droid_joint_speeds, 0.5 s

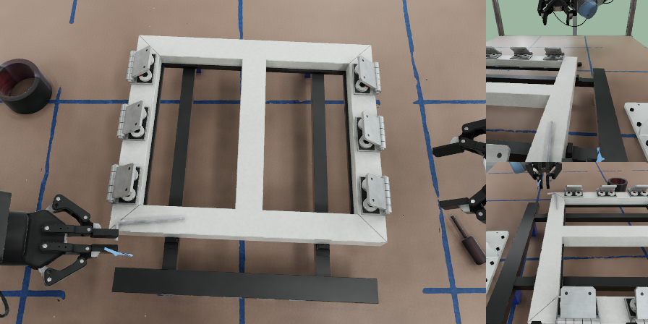R joints 44 -93 108 -12 130 2, 341 -291 227, 4 74 -67, 100 -5 0, 76. L joints -22 -93 -94 -193 -107 -7, 266 205 158, 3 -89 -45, -100 -4 0, 16. Camera 154 9 798, 35 -2 -94, -1 -100 1

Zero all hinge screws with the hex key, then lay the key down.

[0.00, 0.00, 0.00, 0.00, 0.00, 0.00, 0.13, -0.11, 0.14, -0.11, -0.04, -0.10, -0.04, 0.82]
